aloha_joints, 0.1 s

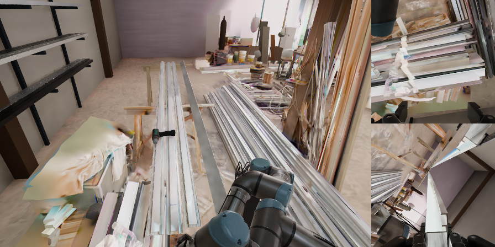R joints 159 -31 49 -13 -121 239, 185 85 942, 18 -98 8, 53 16 83, 28. L joints 73 -127 112 -104 -82 -15, 372 442 1188, 51 -1 -86, 0 100 -2, 88. Camera 255 727 1855, 19 -85 -49, -98 -21 0
[1.271, -2.221, 1.950, -1.814, -1.436, -0.266, 1.00, 2.772, -0.537, 0.852, -0.224, -2.114, 4.174, 0.32]

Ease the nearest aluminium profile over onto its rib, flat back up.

[1.271, -2.221, 1.950, -1.814, -1.436, -0.266, 1.00, 2.776, -0.550, 0.879, -0.270, -2.099, 4.359, 0.00]
